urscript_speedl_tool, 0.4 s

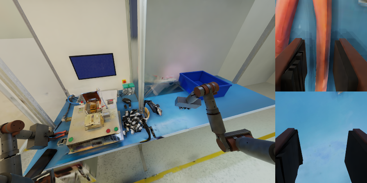R 348 530 544, 11 87 49, 98 0 -22, 32. L -631 661 374, 13 90 40, 44 31 -84, 19. Base. Head 0 34. Camera 684, -1 57 82, 100 2 0

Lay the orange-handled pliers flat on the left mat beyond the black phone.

speedl(in_tool([0.000, 0.000, 0.000, 0.00, 0.00, 0.00]), a=5) # right
rq_move(143) # right
speedl(in_tool([0.009, -0.003, -0.086, -0.06, 0.04, 0.09]), a=5) # left
rq_move(194) # left
set_base([0.000, 0.000, 0.000])
set_head([0.00, 0.00])
